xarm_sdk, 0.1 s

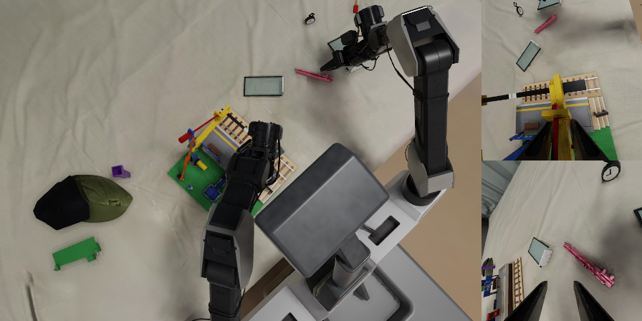R 396 -420 104, 40 46 -79, -24 -78 -58, 31. L 319 -55 171, 22 -20 -96, -97 2 -23, 21. Camera 207 104 1060, 15 -14 -98, -67 -74 0
right.set_servo_cartesian([396.0, -420.3, 104.1, -144.0, -11.8, -25.5])
right.set_gripper_position(281)
left.set_servo_cartesian([318.9, -54.9, 171.2, -166.7, -10.7, -93.8])
left.set_gripper_position(186)

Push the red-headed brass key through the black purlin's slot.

right.set_servo_cartesian([404.2, -448.2, 98.5, -148.0, -14.3, -28.8])
right.set_gripper_position(282)
left.set_servo_cartesian([318.8, -54.9, 171.2, -166.8, -10.6, -93.8])
left.set_gripper_position(178)
